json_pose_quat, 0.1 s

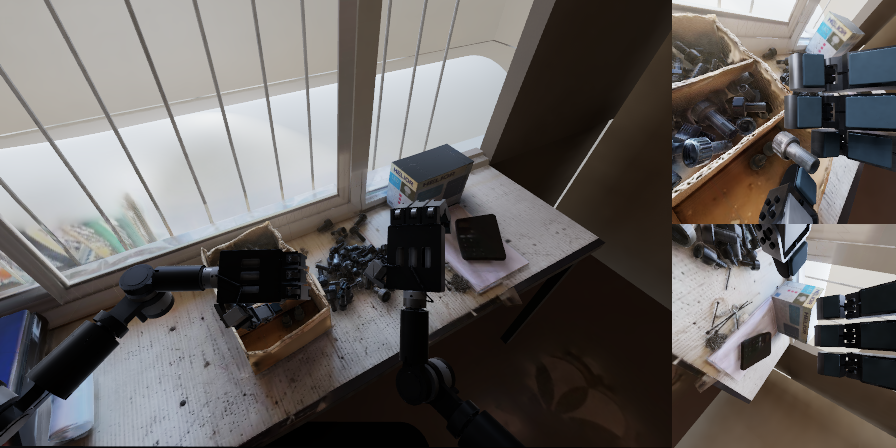R 530 -168 239, 54 -40 -74, -45 60 -66, 41, tips -113 -63 133, -108 -111 133, -83 -129 132, -61 -149 125. L 429 114 145, 41 -5 -91, 56 -77 29, 0, tips -113 75 122, -97 96 114, -54 88 103, -33 107 96. Base. Camera 40 1 779, 71 0 -71, 0 -100 0
{"right": {"position": [0.530, -0.168, 0.239], "rotation": [0.197, -0.329, 0.871, -0.305], "gripper": 0.041, "thumb": [-0.113, -0.063, 0.133], "index": [-0.108, -0.111, 0.133], "middle": [-0.083, -0.129, 0.132], "ring": [-0.061, -0.149, 0.125]}, "left": {"position": [0.429, 0.114, 0.145], "rotation": [0.091, 0.923, 0.325, 0.188], "gripper": 0.000, "thumb": [-0.113, 0.075, 0.122], "index": [-0.097, 0.096, 0.114], "middle": [-0.054, 0.088, 0.103], "ring": [-0.033, 0.107, 0.096]}, "base": [0.000, 0.000, 0.000]}

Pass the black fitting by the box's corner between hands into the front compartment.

{"right": {"gripper": 0.040, "middle": [-0.083, -0.128, 0.132], "ring": [-0.061, -0.148, 0.125]}, "left": {"position": [0.422, 0.121, 0.137], "rotation": [0.072, 0.925, 0.336, 0.161], "middle": [-0.055, 0.089, 0.103]}}
